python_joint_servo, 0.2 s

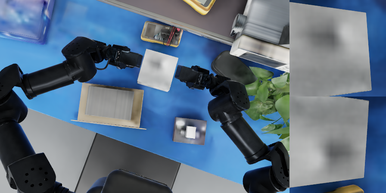R joints -48 -36 67 -96 -7 36 52, 477 -56 141, 9 51 -85, 99 6 14, 14. L joints -45 51 -64 -102 13 34 -49, 463 150 137, 14 -50 -86, -99 -5 -13, 15. Camera 278 38 1279, 6 2 -100, 33 -94 0
right.servo_j([-0.840, -0.632, 1.167, -1.667, -0.114, 0.624, 0.907])
right.gripper.move(0.014)
left.servo_j([-0.780, 0.891, -1.125, -1.786, 0.221, 0.599, -0.854])
left.gripper.move(0.015)

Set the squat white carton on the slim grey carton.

right.servo_j([-0.839, -0.631, 1.169, -1.663, -0.114, 0.621, 0.907])
left.servo_j([-0.781, 0.890, -1.123, -1.782, 0.221, 0.595, -0.858])
left.gripper.move(0.014)
